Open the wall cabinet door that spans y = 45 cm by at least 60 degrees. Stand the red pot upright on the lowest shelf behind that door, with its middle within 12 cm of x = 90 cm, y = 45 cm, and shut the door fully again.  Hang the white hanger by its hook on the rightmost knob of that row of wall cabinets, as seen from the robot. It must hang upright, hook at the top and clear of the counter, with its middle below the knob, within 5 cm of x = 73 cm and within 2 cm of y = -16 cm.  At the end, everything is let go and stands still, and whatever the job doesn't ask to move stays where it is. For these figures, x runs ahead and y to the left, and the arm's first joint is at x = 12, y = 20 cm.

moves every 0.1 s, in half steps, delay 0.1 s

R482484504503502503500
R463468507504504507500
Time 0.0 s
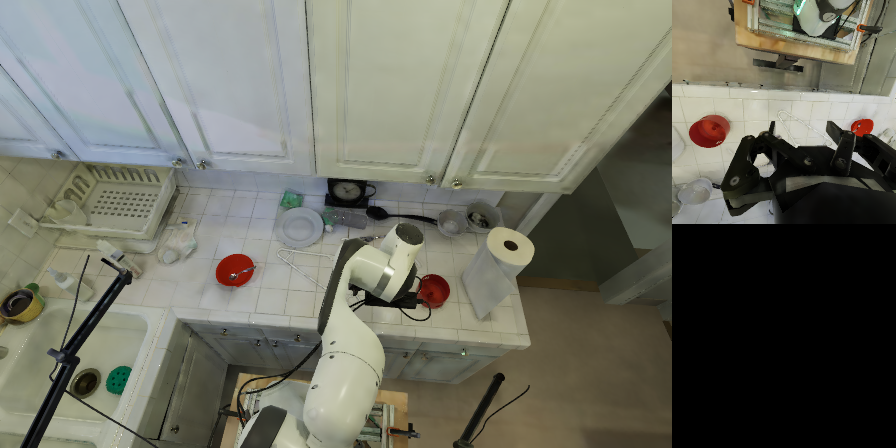C556 R524751356481598500402481501084e486665249

R431440512508508515493
R402416513509512520493
R386396515512514524491
R378388514514514525500
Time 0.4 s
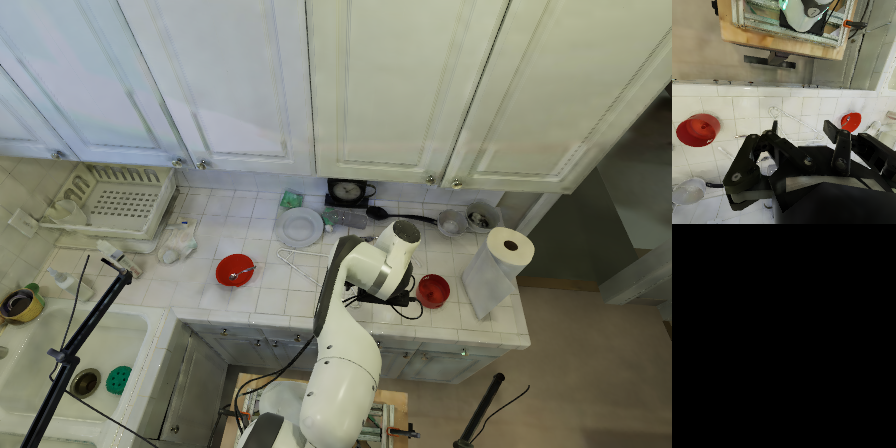C556 R515745358474597504403474503076e485666246

R376388515514516525493
R375390517514516525500
R373396520514516525493
R374400524514516525500
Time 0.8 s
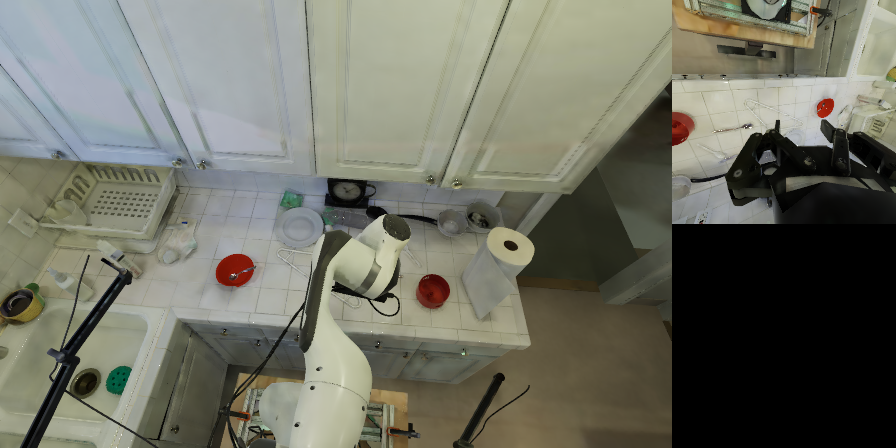C556 R497729362463592514408462507068e485669239

R373404528512516524494
R375406536514516523500
R388418541513514520493
R403432541512514516500
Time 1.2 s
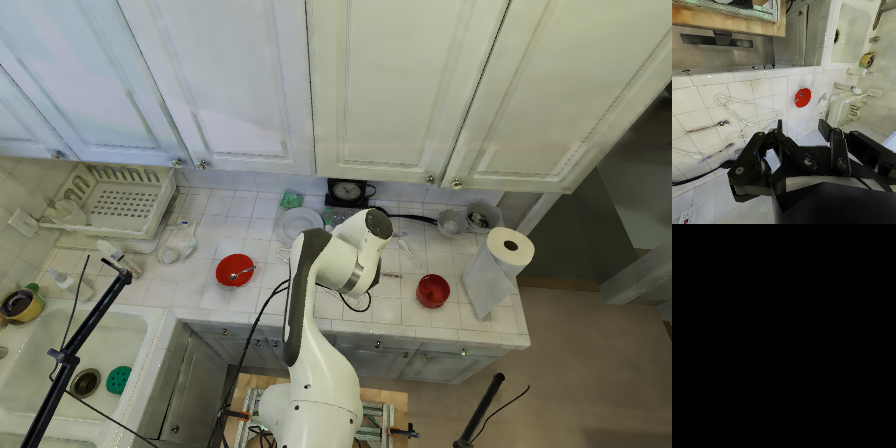C556 R476714367453585524414449510062e484671235

R413440541511514514500
R439456531509510510500
R440458533509510510500
R437456538509512512500
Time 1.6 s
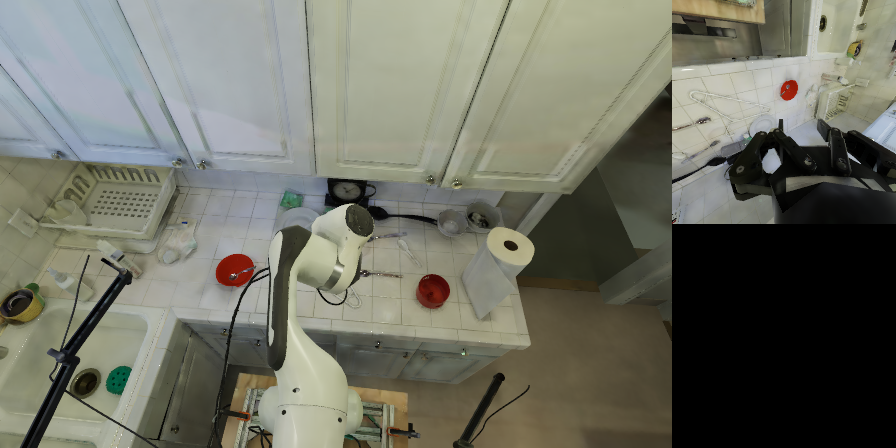C556 R466709372450582529417445511058e484672235

R426450544511512514500
R440460535509510510500
R439462539506510509500
R435462546507510511500
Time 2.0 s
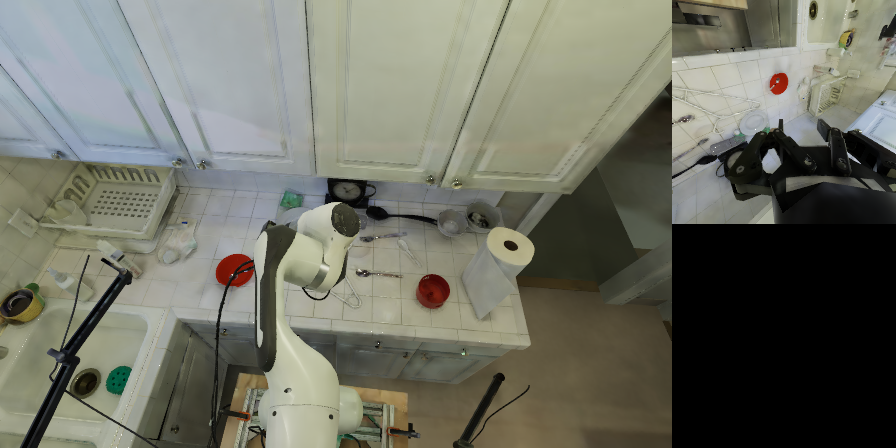C556 R457703377448577536420441512058e484671235

R427458556509510512500
R441466547506508509500
R440468551506508509500
R437466556509510510500
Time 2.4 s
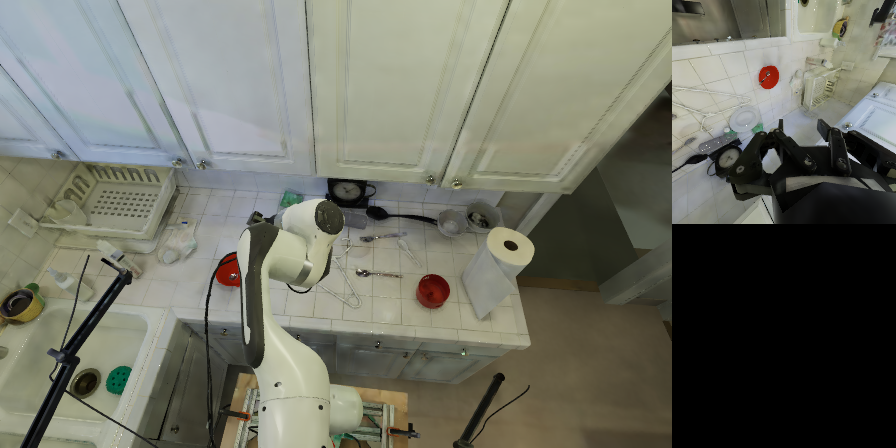C556 R448699382447574541423438512058e483670237

R427462565509510512500
R442470551507508511500
R441470555507506511500
R439468562507508511500
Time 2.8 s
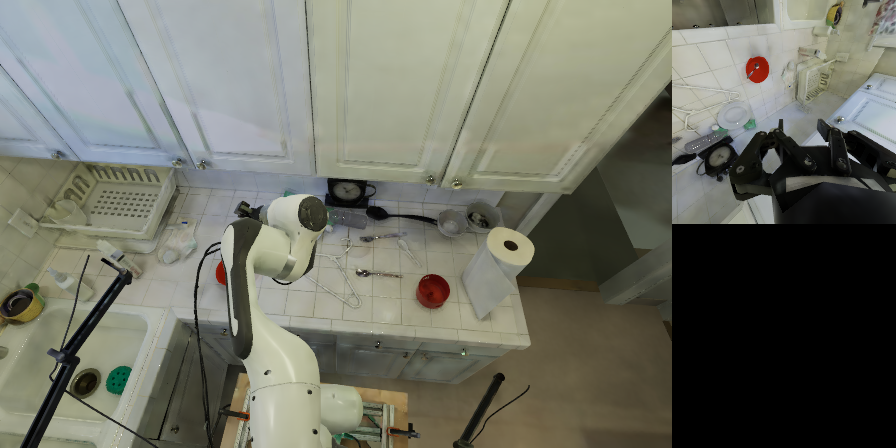C556 R439696389446570547426434512058e483668241

R430466570509508512500
R442472557507506511500
R441474561507506511500
R440472568507508513500
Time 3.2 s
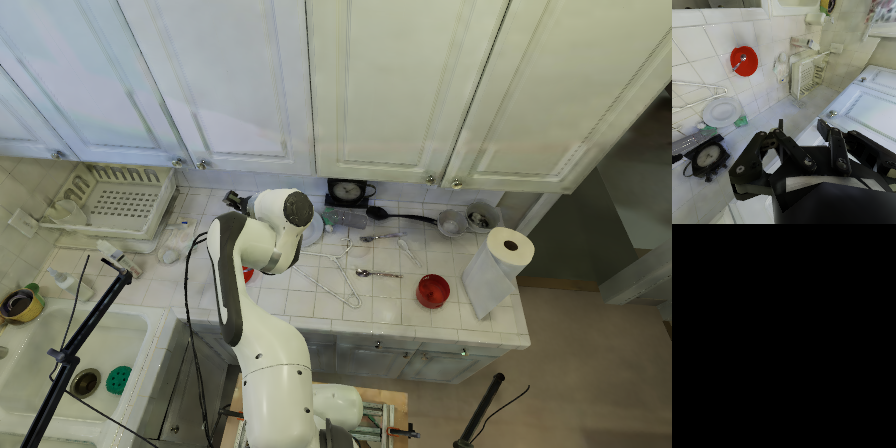C556 R431693397445565552428431511058e482666247

R432470576509508512500
R444476560507506511500
R443476563507506511500
R440474570507506513500
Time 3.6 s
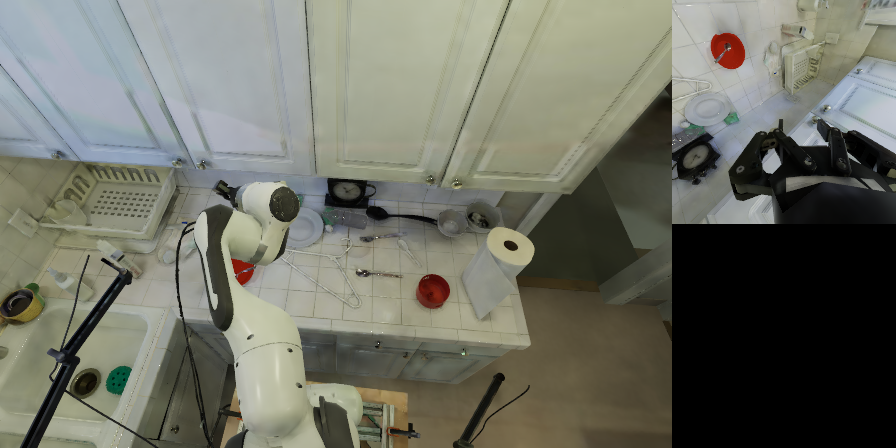C556 R423690405444561556431428509058e481663253

R437472574510506514500
R445476564507504513500
R450480559507504511500
R457480553507504511500
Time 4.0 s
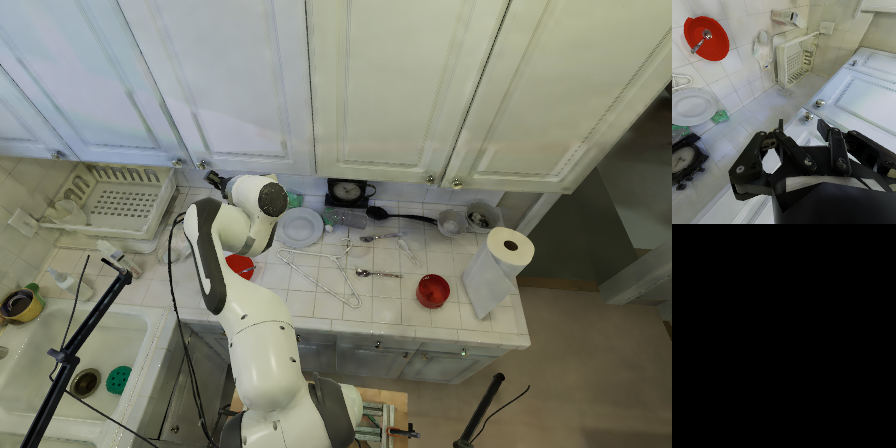C556 R416688414443556560434425508058e480661261

R460480548507504511500
R463480542504502509500
R468482536504502507500
R473484533504502507500
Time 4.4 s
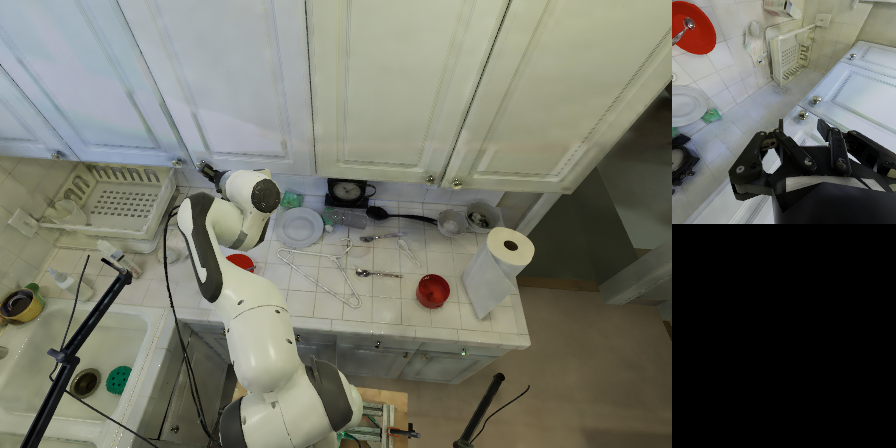C556 R411687420443553563436423506058e479660267

R476484528504502507500
R477486526502502508500
R477486524502502508500
R477486524502502508500
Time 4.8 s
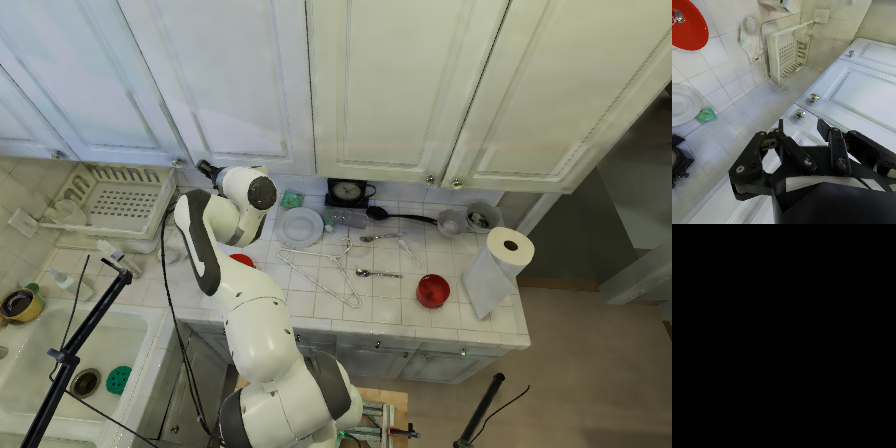C556 R409686423443551564437422506058e478660270

R480486521502502508500
R485488516501502506500
R488488511501502506500
R490490509
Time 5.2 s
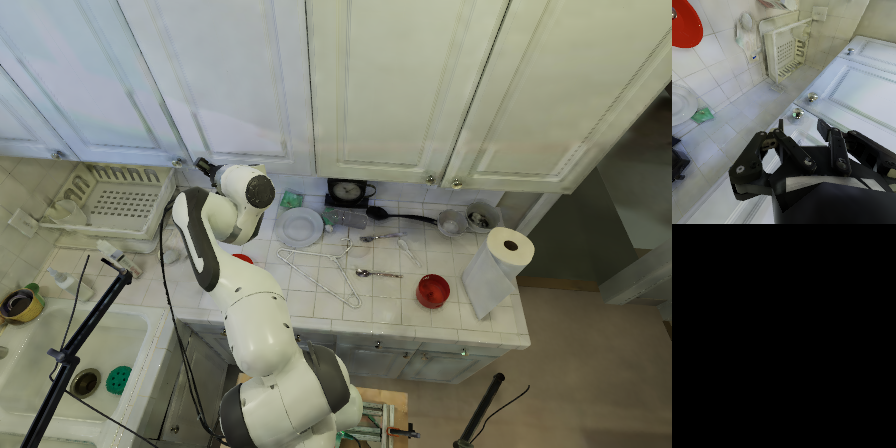C556 R408686424442550564438422505058e478660272

R492490508
R491490506
R493492506
R495494505
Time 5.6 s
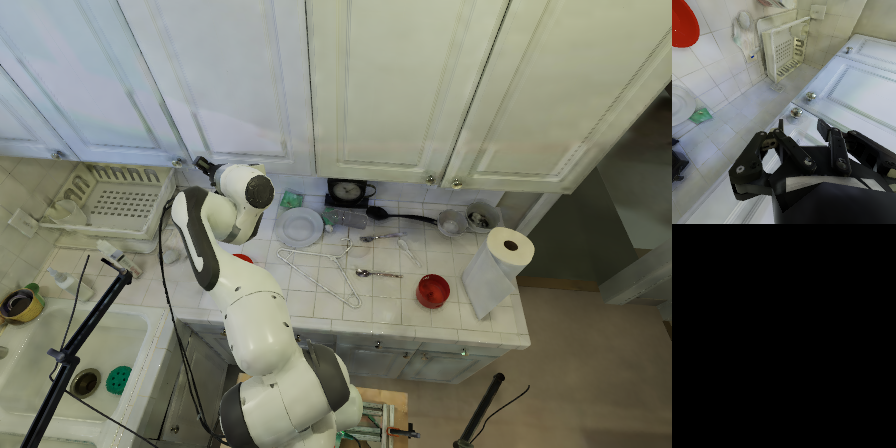C556 R407685425442549565439421505058e478660273

R497498503
hold
hold
hold
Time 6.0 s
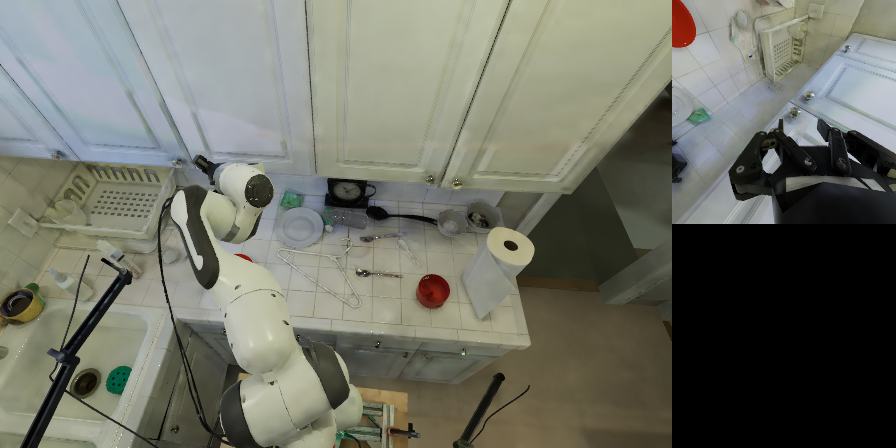C556 R407684425442549565440420506058e478660274

hold
R489512515499498504500
R478524528500498508500
R469532542500498510500
R465538551502496510500
R464534550504496507500
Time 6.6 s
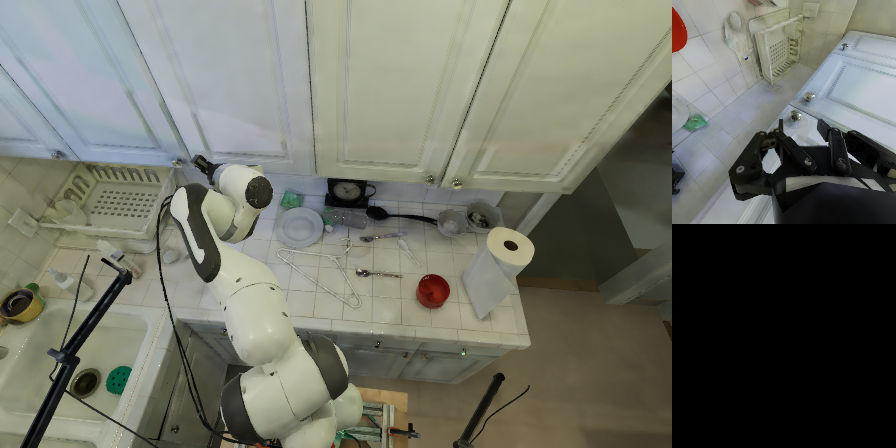C556 R403687428439546565444417507058e478660277

R466526547504494507500
R470518540503496505500
R475512535505496505500
R485504524504496501500
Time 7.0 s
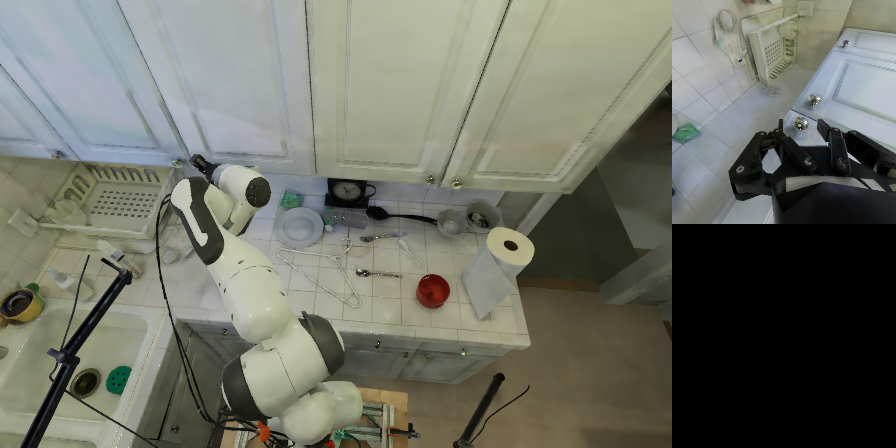C556 R398692434436544564449414507058e476660286

R493500516506496499500
R500496508506498499460
R503494503505498497460
R502496501505498497460
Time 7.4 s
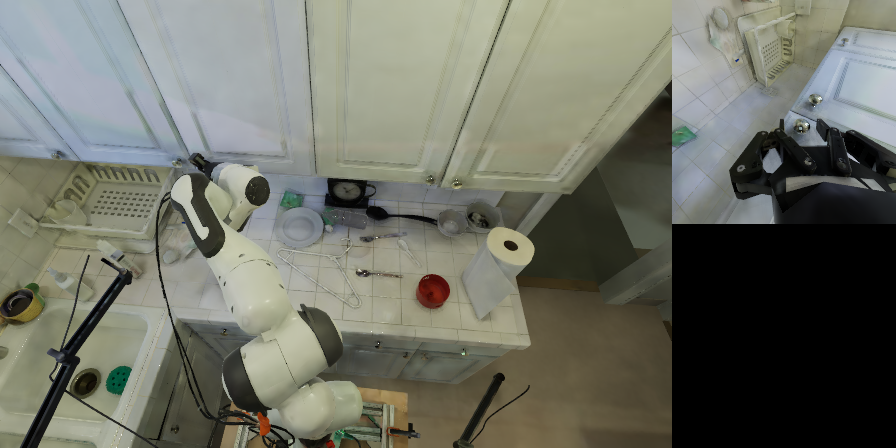C556 R396693436436542564450414507051e476661289

R502496501505498497460
R502498501503498497464
R504500501503498497469
R504500501503498497469
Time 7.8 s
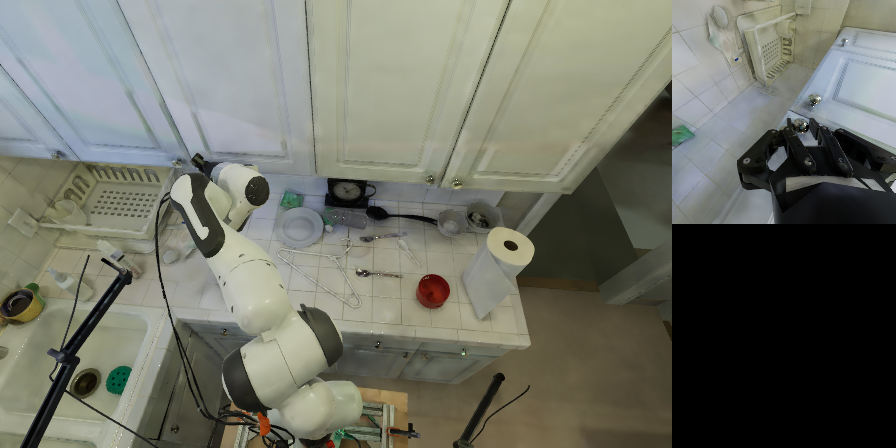C556 R396693436436542564450414506032e476661289

R504500501501498498469
hold
hold
hold
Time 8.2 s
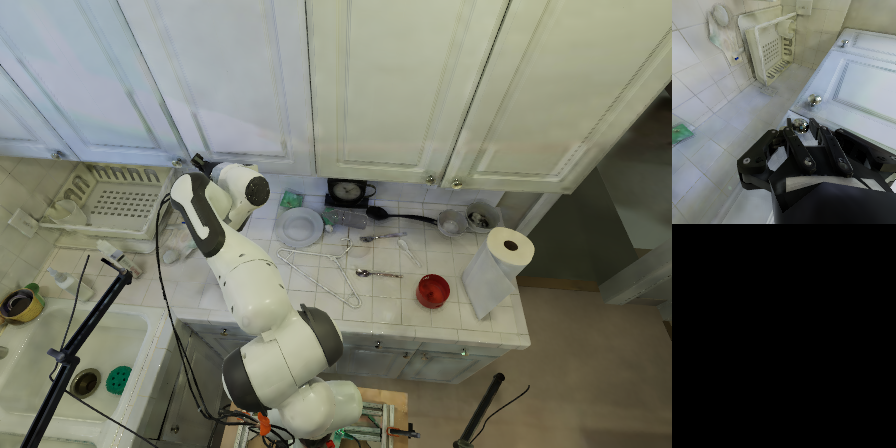C556 R396693436435542564449414505032e476661289

hold
R503500477500492500490
R503500450500484500490
R504500421499474502490
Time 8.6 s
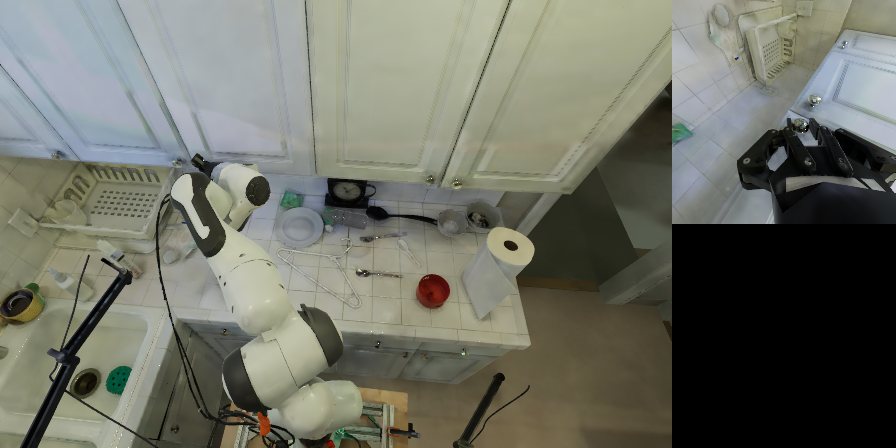C556 R396693436435542563449414503032e476661288

R506500396499470502490
R506500394499472502490
R510500387497472505490
R515500381497472505490
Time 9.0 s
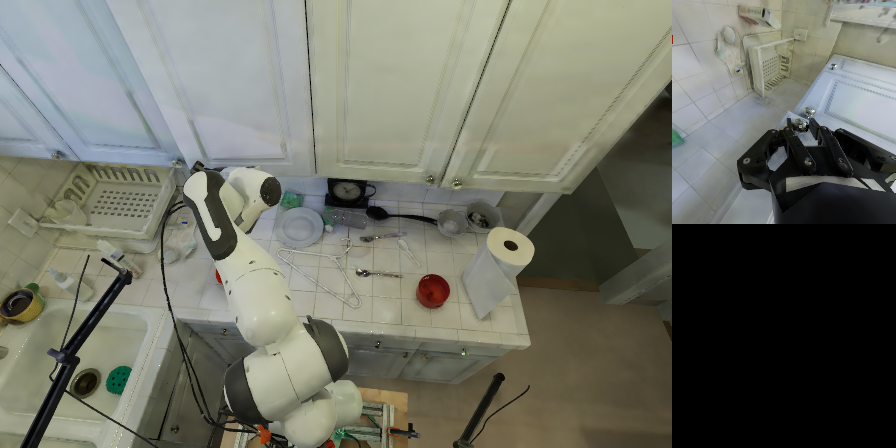C556 R397693427426541553449414495032e478660282

R515500392497476507490
R521500390496474507490
R525498387494474510490
R523498398494476510490
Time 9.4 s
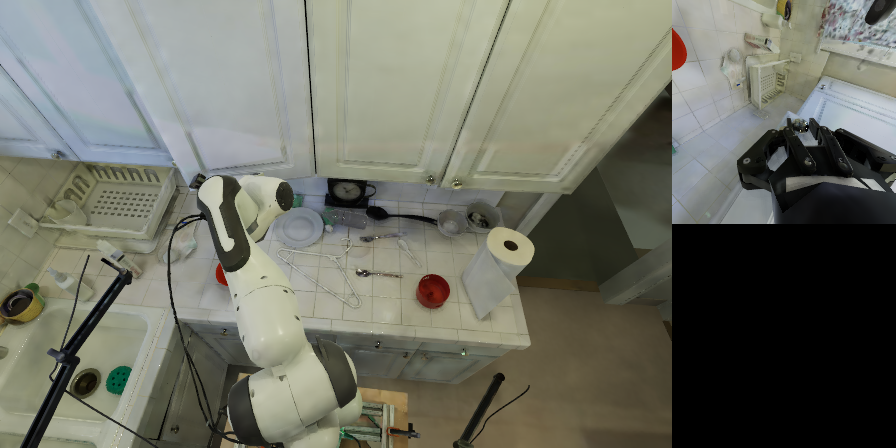C556 R399693412417540540452414487032e482660273

R529498397492476510490
R532498394492476510490
R531498404492478510490
R536498401492476510490
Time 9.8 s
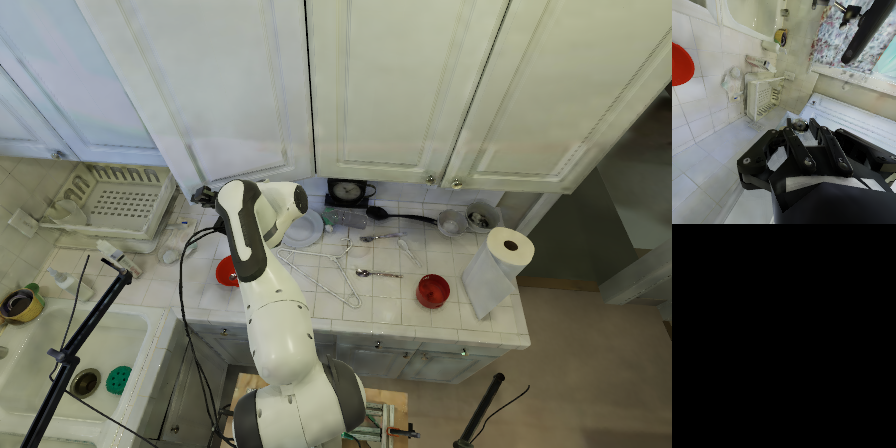C556 R403693400412538527456412480032e485660266

R542498400490474509490
R540498408489478507490
R546498407489476507490
R550498406491476506490
